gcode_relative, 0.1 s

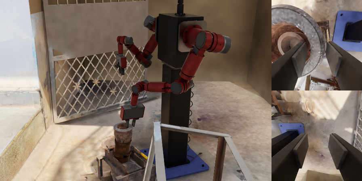R 268 -451 628, -4 0 -100, 0 -100 0, 37. L 385 102 434, 8 -20 -98, -99 -9 -6, 34. Camera 940 1740 1308, -32 -88 -34, -94 34 0

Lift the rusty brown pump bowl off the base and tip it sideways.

T1 G91 G1 X0.0 Y0.0 Z0.0 A0.0 B0.0 C0.0 S36.0
T2 G91 G1 X-0.4 Y0.1 Z-0.4 A0.0 B0.0 C0.0 S31.7
